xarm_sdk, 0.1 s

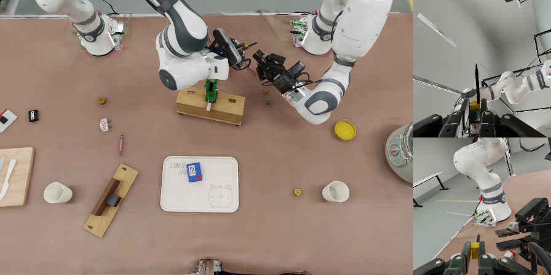R 235 132 273, -62 69 -38, 78 55 -29, 11. L 240 189 236, -60 -73 35, 5 -46 -89, 16. Camera 852 20 1050, -33 -2 -94, -1 100 -2
right.set_servo_cartesian([234.9, 131.5, 273.5, -141.9, -61.5, 90.2])
right.set_gripper_position(112)
left.set_servo_cartesian([240.3, 188.7, 236.1, -68.7, 18.1, 147.5])
left.set_gripper_position(158)

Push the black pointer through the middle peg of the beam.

right.set_servo_cartesian([234.9, 131.5, 273.5, -141.9, -61.6, 90.2])
right.set_gripper_position(2)
left.set_servo_cartesian([239.0, 197.4, 231.7, -67.6, 18.2, 146.1])
